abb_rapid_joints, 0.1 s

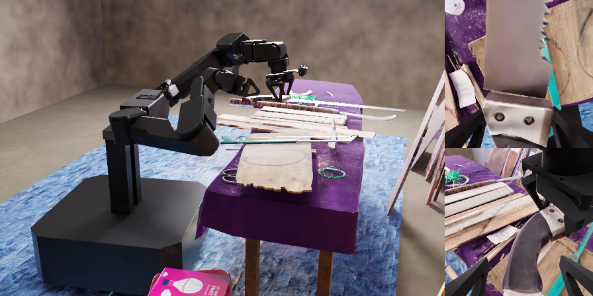R joints -99 34 61 -125 -84 -46 62, 520 -25 236, 68 62 -40, 70 -71 7, 72. L joints 125 -7 -103 64 122 37 -87, 634 -3 211, 18 -10 -98, -31 -95 4, 65. Torso joints 340. Base. Camera 744 -1788 661, -17 92 -34, 98 18 0
T_ROB_R: MoveAbsJ [-98.7,33.7,61.0,-124.8,-84.1,-46.1,62.4], vmax, fine, tool0;
T_ROB_R: g_MoveTo 71.9;
T_ROB_L: MoveAbsJ [125.5,-6.9,-103.4,64.3,121.9,37.3,-87.1], vmax, fine, tool0;
T_ROB_L: g_MoveTo 65.4;
Set_torso [340.0];
Set_base [0.0,0.0,0.0];

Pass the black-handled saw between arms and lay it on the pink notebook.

T_ROB_R: MoveAbsJ [-97.6,33.7,61.9,-125.1,-83.1,-46.1,61.3], vmax, fine, tool0;
T_ROB_R: g_MoveTo 71.6;
T_ROB_L: g_MoveTo 24.7;
